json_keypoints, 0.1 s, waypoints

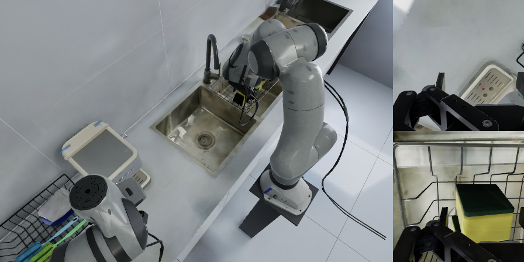R 405 -626 168, 10 1 -100, 99 -3 10, 87. L 306 224 457, 9 0 -100, 81 58 7, 88. Camera 36 207 1236, 33 -40 -85, -77 -64 0
{"right": {"points": [392.7, -626.9, 287.8, 351.5, -624.6, 163.0, 457.8, -628.0, 173.7]}, "left": {"points": [295.1, 224.0, 576.1, 349.2, 255.5, 460.5, 262.3, 192.6, 452.7]}}

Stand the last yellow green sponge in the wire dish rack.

{"right": {"points": [390.3, -627.8, 318.1, 348.2, -626.7, 193.6, 455.3, -629.4, 203.8]}, "left": {"points": [295.4, 225.5, 576.7, 349.1, 255.9, 460.6, 262.1, 193.4, 453.6]}}
